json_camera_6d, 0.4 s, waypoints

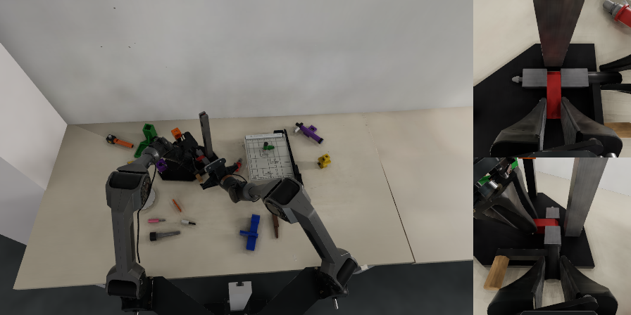R -100 48 1148, -49 -33 81, 82 -49 30, 17. L -172 13 1164, 42 21 88, 57 69 -44, 16. Camera 992, 0 -53 -85
{"right": {"position": [-0.100, 0.048, 1.148], "rotation": [-0.297, -0.809, -0.508, 0.818, -0.490, 0.302], "gripper": 0.017}, "left": {"position": [-0.172, 0.013, 1.164], "rotation": [0.706, -0.688, -0.168, 0.572, 0.694, -0.436], "gripper": 0.016}}

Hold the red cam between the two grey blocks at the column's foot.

{"right": {"position": [-0.101, 0.048, 1.148], "rotation": [-0.298, -0.809, -0.507, 0.818, -0.490, 0.301], "gripper": 0.000}, "left": {"position": [-0.172, 0.013, 1.164], "rotation": [0.706, -0.688, -0.168, 0.572, 0.694, -0.436], "gripper": 0.029}}
